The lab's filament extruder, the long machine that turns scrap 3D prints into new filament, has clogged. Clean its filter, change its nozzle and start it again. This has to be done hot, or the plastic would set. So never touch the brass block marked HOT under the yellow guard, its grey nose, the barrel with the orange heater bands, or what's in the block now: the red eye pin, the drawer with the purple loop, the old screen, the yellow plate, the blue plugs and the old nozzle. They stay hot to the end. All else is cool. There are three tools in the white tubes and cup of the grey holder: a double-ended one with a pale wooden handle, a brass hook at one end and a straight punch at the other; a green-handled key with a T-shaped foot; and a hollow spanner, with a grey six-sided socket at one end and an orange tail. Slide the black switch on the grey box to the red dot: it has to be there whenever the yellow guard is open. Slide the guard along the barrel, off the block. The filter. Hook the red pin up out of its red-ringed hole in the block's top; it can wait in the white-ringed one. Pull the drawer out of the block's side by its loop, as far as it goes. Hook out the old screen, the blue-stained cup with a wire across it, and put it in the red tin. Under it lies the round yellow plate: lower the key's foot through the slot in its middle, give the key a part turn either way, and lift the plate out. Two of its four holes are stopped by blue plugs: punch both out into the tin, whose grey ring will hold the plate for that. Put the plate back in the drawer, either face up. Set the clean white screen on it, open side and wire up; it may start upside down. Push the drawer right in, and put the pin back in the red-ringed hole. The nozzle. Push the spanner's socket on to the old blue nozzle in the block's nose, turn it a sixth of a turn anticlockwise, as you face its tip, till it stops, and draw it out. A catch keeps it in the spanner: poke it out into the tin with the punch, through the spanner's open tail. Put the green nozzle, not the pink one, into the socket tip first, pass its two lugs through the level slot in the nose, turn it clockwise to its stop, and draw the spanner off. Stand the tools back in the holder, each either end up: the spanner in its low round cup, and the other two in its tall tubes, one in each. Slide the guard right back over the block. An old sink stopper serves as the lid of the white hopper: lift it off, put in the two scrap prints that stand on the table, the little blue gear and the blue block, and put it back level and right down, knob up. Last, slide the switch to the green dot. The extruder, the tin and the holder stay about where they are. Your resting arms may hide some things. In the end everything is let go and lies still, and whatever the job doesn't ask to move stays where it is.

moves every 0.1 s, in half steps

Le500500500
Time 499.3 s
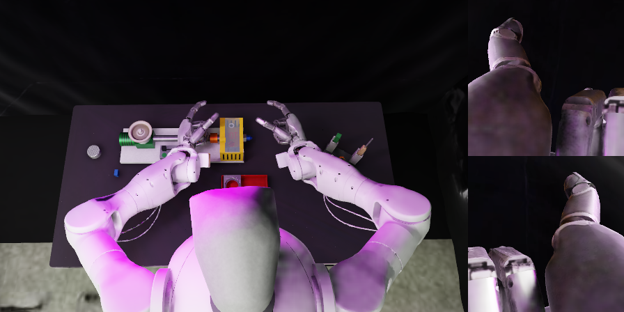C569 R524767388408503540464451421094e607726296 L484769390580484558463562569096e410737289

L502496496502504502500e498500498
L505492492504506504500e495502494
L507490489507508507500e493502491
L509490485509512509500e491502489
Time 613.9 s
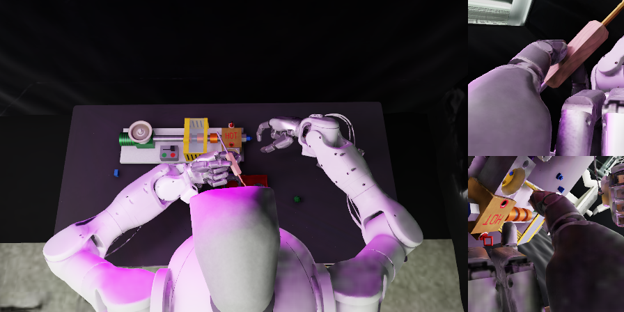C569 R523775365443577470520477405030e604740289 L499736337566428478574557535013e400739273

L445468538466492471490e485488489
L443472538468492471490e485488487
L441476537470492472490e485488487
L439480537470490474490e485488487
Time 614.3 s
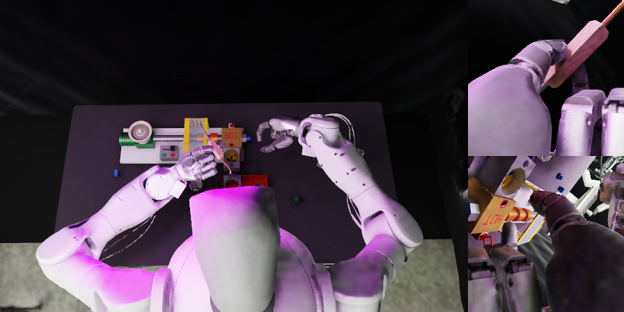C569 R523775365443577470520477405030e604740289 L487730346549413501584547528013e397737271

L439484535472490474490e485488487
L439486533476490474490e489488489
L441490531478490474490e489490491
L443494532478490476490e491490491
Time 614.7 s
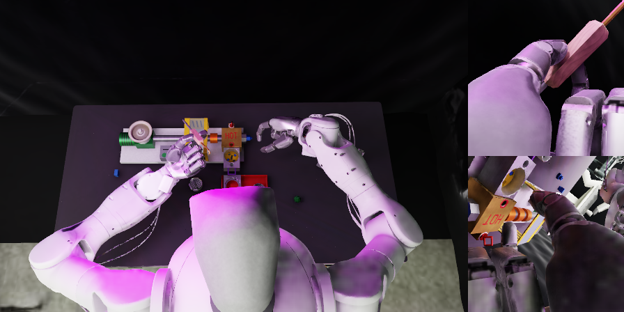C569 R523775365443577470520477405030e604740289 L473727353530407521590535527013e394735269

L446496528480490478490e491490491
L448498524484490481490e491492491
L452502522485490483490e493492491
L456502519487492483490e495494494
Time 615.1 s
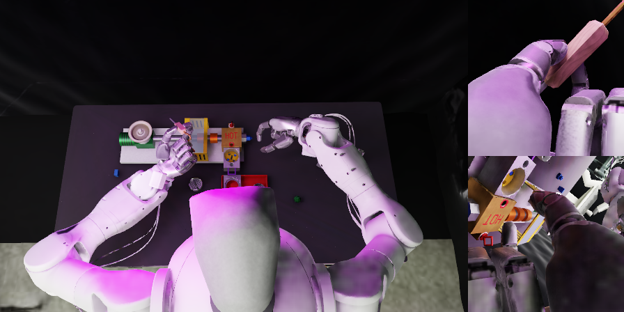C569 R523775365443577470520477405030e604740289 L463727359514407534592525530013e393733267

L463502515489494485490e495494494
L469502512491494489490e494494496
L475502510493494491490e496496496
L481502507495496494490e498498498
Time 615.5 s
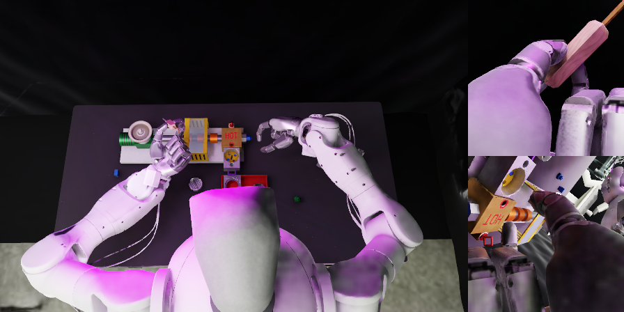C569 R523775365443577470520477405030e604740289 L456727361505409541593519532013e392732266

L490502503e498498498
Le500500500
hold
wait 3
Re500498502
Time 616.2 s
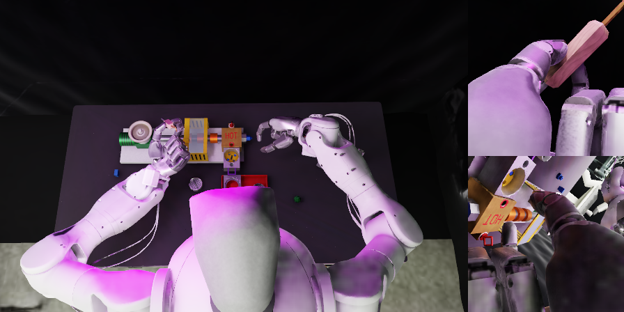C569 R523775365443577470520477405030e604739289 L456728361504409541593519533013e392732266

R496502502502498498500e500496504
R490502505508496495500e499490510
R485500507513494493500e501484516
R483500509515492491500e500478520
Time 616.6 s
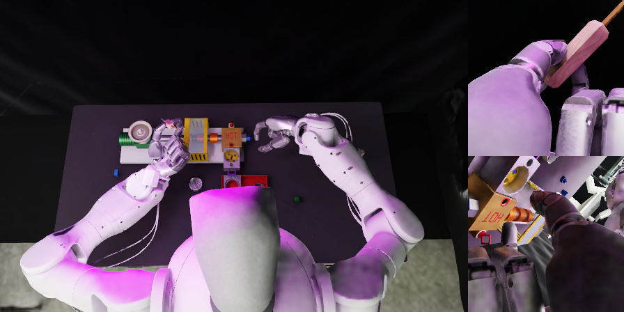C569 R521775366448581473522483404030e604737291 L456728361504409541593519533013e392732266

R483502511517490489500e500472524
R483504513519488487500e502466526
R487506515523488486500e502462526
R491506515525486484500e504458526
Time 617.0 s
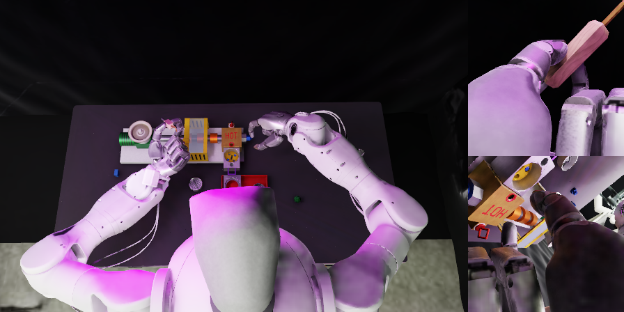C569 R517776369458589482530495405030e604730296 L456728361504409541593519533013e392732266

R499508514526484482500e504452526
R507508515528482482500e504448524
R515510517528480480500e504446520
R525510518530480478500e505442518
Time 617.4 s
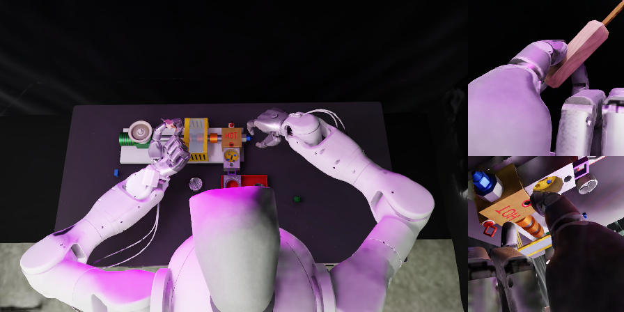C569 R519779372473596497543509410030e605719301 L456728361504409541593519533013e392732266

R537510517530478478500e507438515
R549510516526478478500e507438511
R561508519526478476500e507438507
R571506518526478476500e508438501
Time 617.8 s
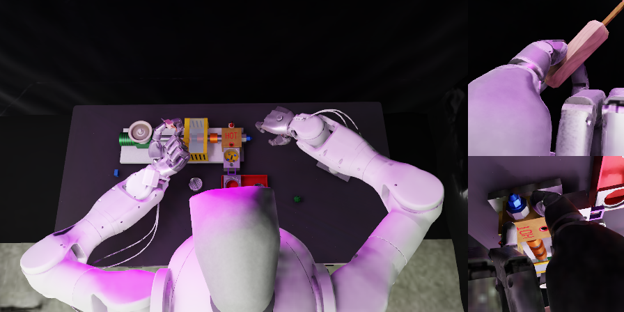C569 R530781376489598514560518422030e606705303 L456728361504409541593519533013e392732266

R579502514522478476500e510438497
R585500511518480477500e509440493
R592496507518480477500e509442489
R598494504516480477500e511444485
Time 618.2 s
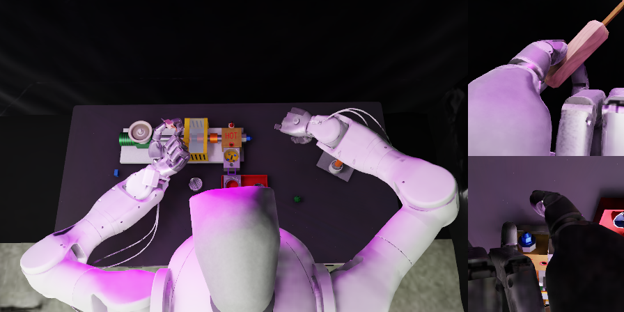C569 R549781378502596527574516435030e608693302 L456728361504409541593519533013e392732266

R598492500512482479500e509448483
R597490496510486481500e509452483
R595488494507486483500e510456481
R589486489505488482500e510462479
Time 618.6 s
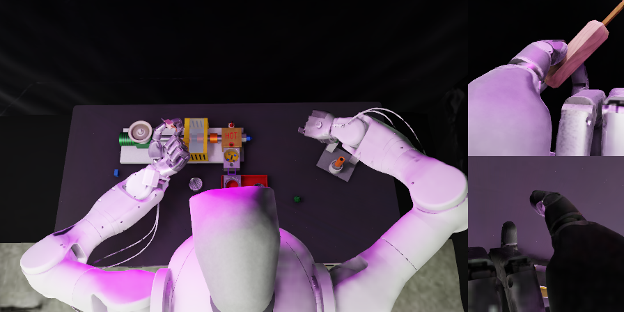C569 R569779377513593534583509445030e610683298 L456728361504409541593519533013e392732266

R581486487503490484500e508466479
R571488486503490488500e507472483
R561490487501492490500e505478484
R549492486501496492500e505482486
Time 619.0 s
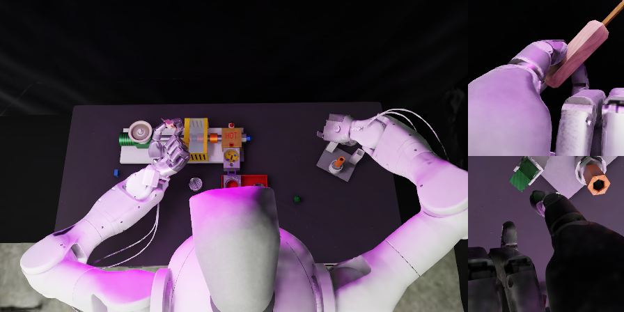C569 R584777374519591537587502451030e612678294 L456728361504409541593519533013e392732266

R535492489500498494500e505486488
R520496496e502494494
R508500499e500498498
hold
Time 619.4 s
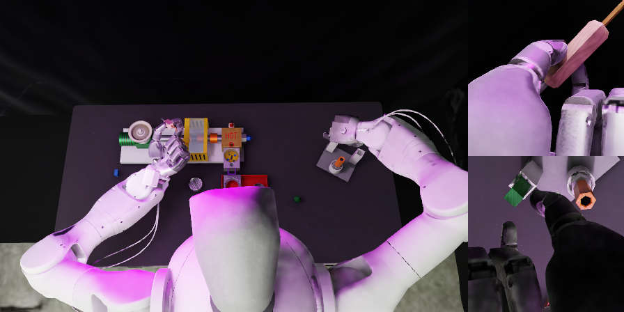C569 R587776373520591537587501451030e612676293 L456728361504409541593519533013e392732266

hold
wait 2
R500508504
R497518508502498500500
R499524510
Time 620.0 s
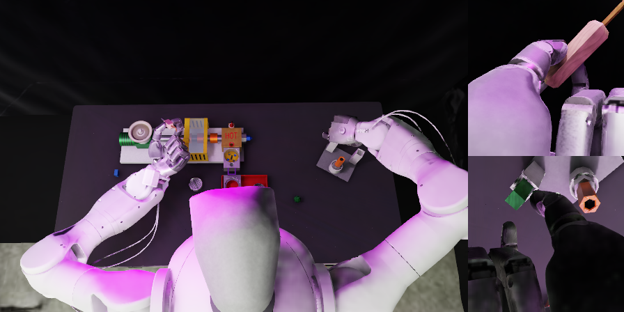C569 R587778374520591538588501452030e611678295 L456728361504409541593519533013e392732266

R503526510
R505526510
R505524510
R504518506
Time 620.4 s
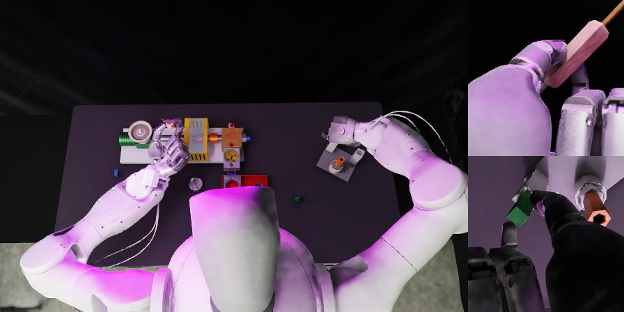C569 R588783376520590538588501452030e609681298 L456728361504409541593519533013e392732266

R502514504
R502510504
R500506504
R500502502500500500469
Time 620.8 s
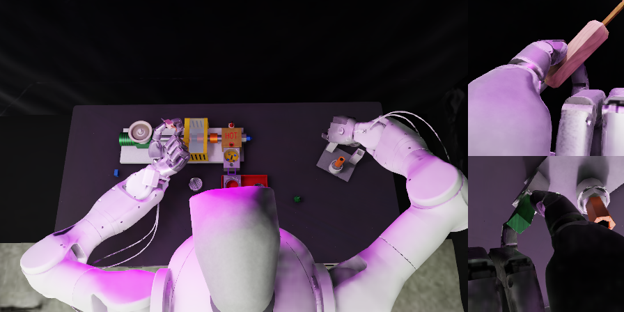C569 R588785377520590538588501452021e609682299 L456728361504409541593519533013e392732266

R500500500500500500469
R500500500500500500490
R500502500500500500490
R500502500500500500490
R500490500
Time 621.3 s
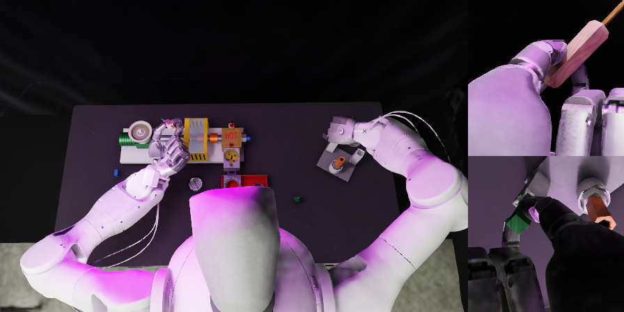C569 R588785377520590538588501452012e609682299 L456728361504409541593519533013e392732266

R500478500
R502472500
R500472500
R500472500
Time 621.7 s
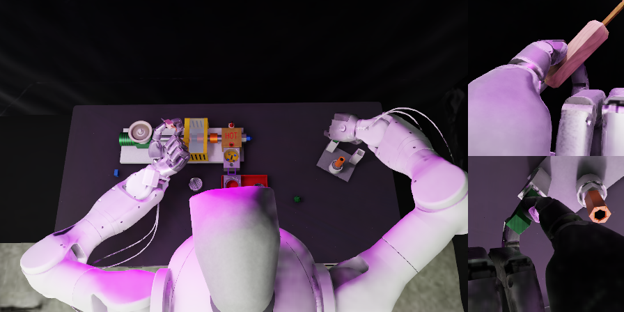C569 R588779377520590538588501452012e610679297 L456728361504409541593519533013e392732266

R500472500
R502472500
R502476500
R500476500e494480496
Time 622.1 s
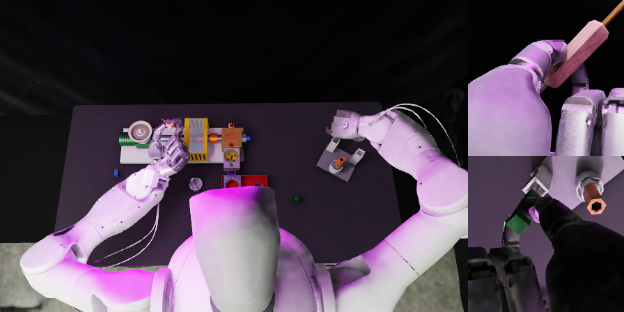C569 R588774377520591538588501452012e611676295 L456728361504409541593519533013e392732266

R500474500e492478495
R500470500
R500472500
R500472500
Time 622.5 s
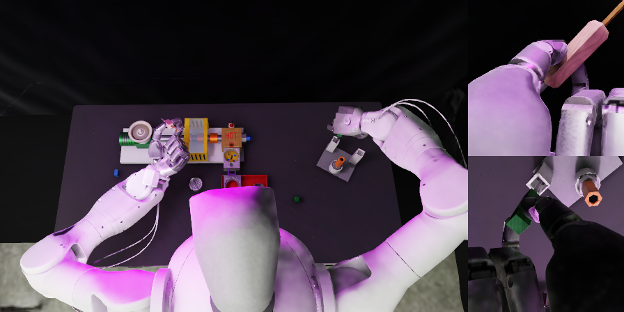C569 R588768377520590538588501452012e610672293 L456728361504409541593519533013e392732266

R500476500
R500478500
R500476500e488478497
R502484500e488482501
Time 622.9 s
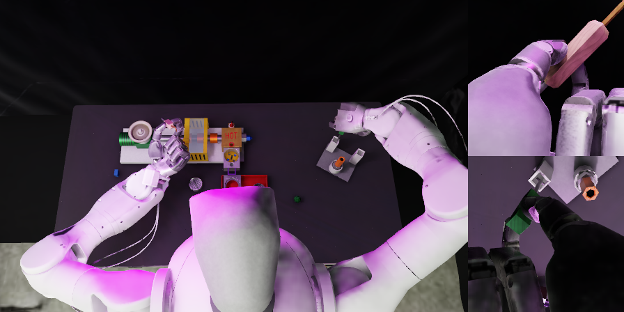C569 R588763377520591538588501452012e610669292 L456728361504409541593519533013e392732266

R500494502
hold
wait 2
R486500501e498502502
R454500504498494498490e493504511
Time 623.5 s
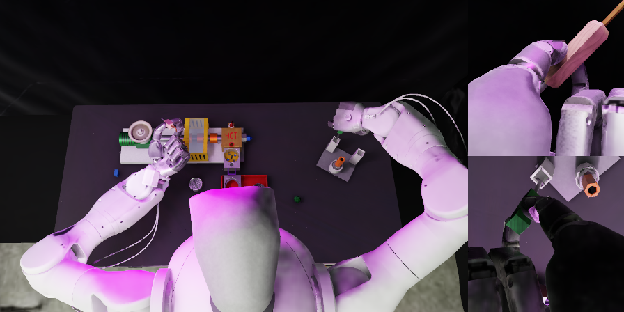C569 R586763377520591538588501453012e609669293 L456728361504409541593519533013e392732266

R413498507496486496490e486508521
R381494502496482496490e480512528
R364490497496482496490e477512530
R362486491496482496490e475516530
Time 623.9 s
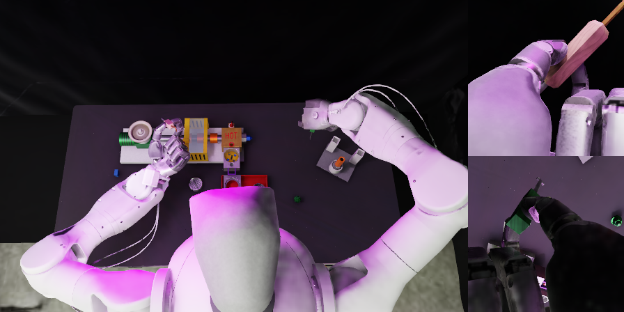C569 R560761377518591538593497464012e605671298 L456728361504409541593519533013e392732266

R375484486498482496490e478516528
R403486486500486498490e482514521
R441492489500492500490e489508513
R478498494e496504506
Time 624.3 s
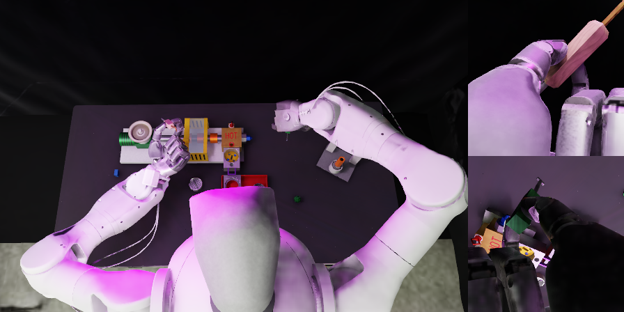C569 R543758375515591539596496472012e601673302 L456728361504409541593519533013e392732266

hold
hold
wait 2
R482508499500498498490e493508509
R431530488500492498490e478530528
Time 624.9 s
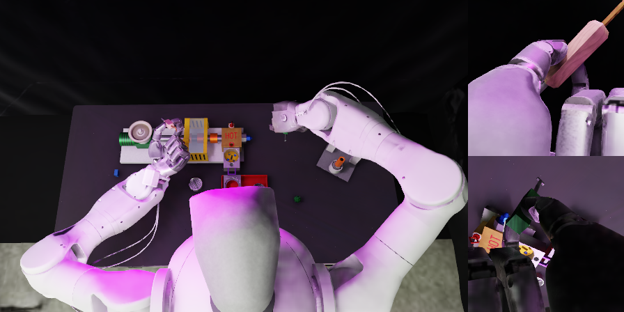C569 R539760374516591539596495474012e600676304 L456728361504409541593519533013e392732266

R372552474502486502490e462560547
R335562459501484508490e454584552
R330552448503486514490e452594546
R356534450503492516490e459586531
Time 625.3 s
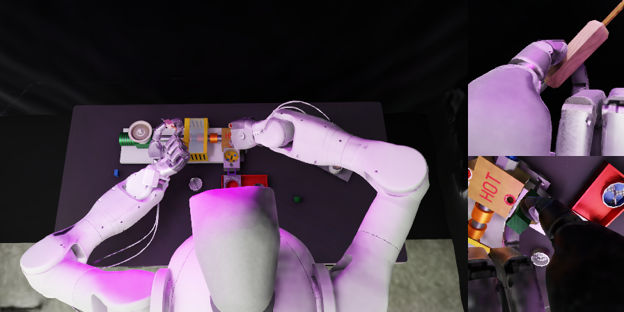C569 R507771366506590542599502483013e592691313 L456728361504409541593519533013e392732266

R408518467501496512490e472558518
R461506487500498506490e487524507
R488500497
R494498498
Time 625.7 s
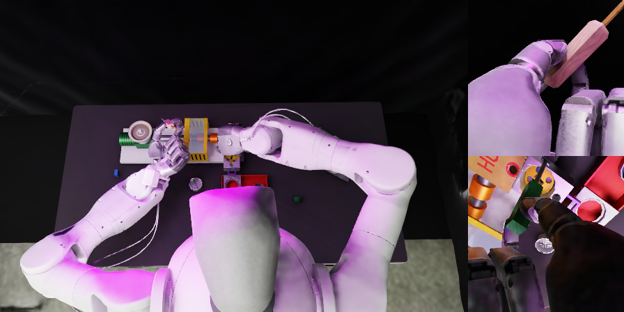C569 R499772363503590543599505484012e589698315 L456728361504409541593519533013e392732266

R494498498
R494498498
R494498498
R494498498
R494498498
R494498498
R496498498
R496498498
R494498498
R494498498
R496498500
R494502500498504502490
R492506499496508502490
R492512497496508504490
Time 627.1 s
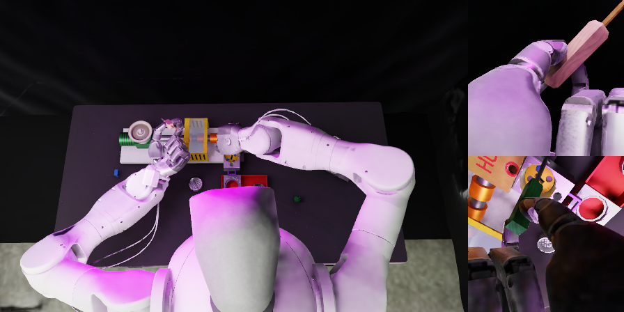C569 R499773363504591541598505480012e588698315 L456728361504409541593519533013e392732266

R492514497498506504490e486488505
R494516498e483482507
R496514500
R496514500
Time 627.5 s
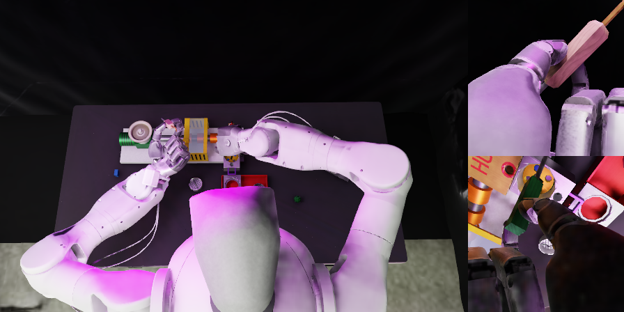C569 R498776363504591540597506478011e586697316 L456728361504409541593519533013e392732266

R496516498
R496514498500502500491
R498512498498504500492e490490503
R498506498498514502492e490488503
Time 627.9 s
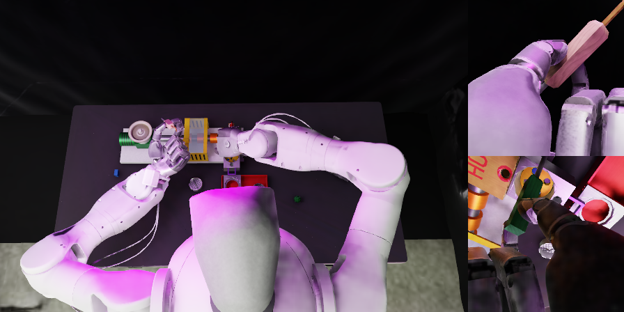C569 R498779364506592540596505474010e585697316 L456728361504409541593519533013e392732266

R496500498500522502492
R496500498500530500492
R496500498500534500492
R496500496500534502492
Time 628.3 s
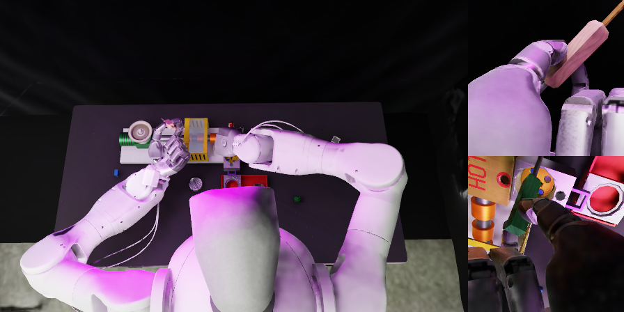C569 R498779364514592538588506452010e584698316 L456728361504409541593519533013e392732266

R498500498500536502492
R498500498500536500492
R498500498500536500492
R498500500500534500493
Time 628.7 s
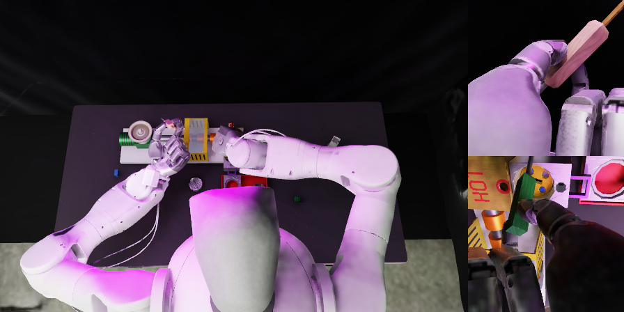C569 R498779363523592532572506430009e582702317 L456728361504409541593519533013e392732266

R500500500500534500493
R500500500500528500493
R500500498500520500493
R500494500500510500494e500522498
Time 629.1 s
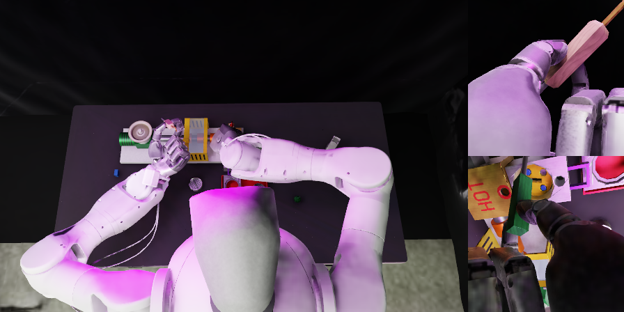C569 R498778363529592528558507419009e580706317 L456728361504409541593519533013e392732266

R502490500e506516496
R502488500
R502486500
R502480500
